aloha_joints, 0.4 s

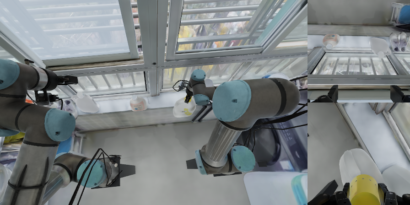R joints 89 -69 130 -151 -90 120, 444 -222 322, 0 0 -100, 86 -50 0, 53. L joints 72 -126 113 -102 -81 -16, 370 418 773, 45 2 -89, -2 100 1, 88. Camera -7 56 1339, 40 -2 -92, -9 -100 -1
[1.264, -2.203, 1.970, -1.783, -1.415, -0.285, 1.00, 1.559, -1.205, 2.270, -2.637, -1.568, 2.088, 0.60]

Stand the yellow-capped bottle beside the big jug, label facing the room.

[1.264, -2.203, 1.970, -1.783, -1.415, -0.285, 1.00, 1.606, -1.022, 1.967, -2.513, -1.570, 2.135, 0.15]
